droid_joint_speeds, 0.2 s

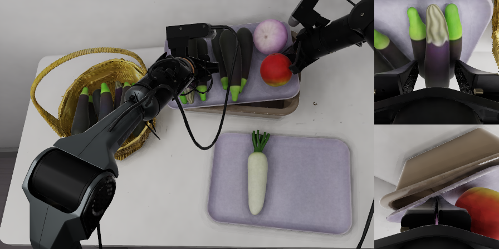R joints 10 135 -111 44 55 -68, 518 -81 109, 22 61 -76, -85 50 15, 0. L joints -22 114 -81 26 30 -45, 480 135 150, 61 0 -80, -2 100 -1, 56. Camera 0 3 863, 42 16 -89, 3 -99 -17

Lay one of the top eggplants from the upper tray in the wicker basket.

[0.00, 0.00, -0.01, -0.01, 0.00, 0.01, 1.00, 0.00, 0.00, 0.00, 0.00, 0.00, 0.00, 0.47]
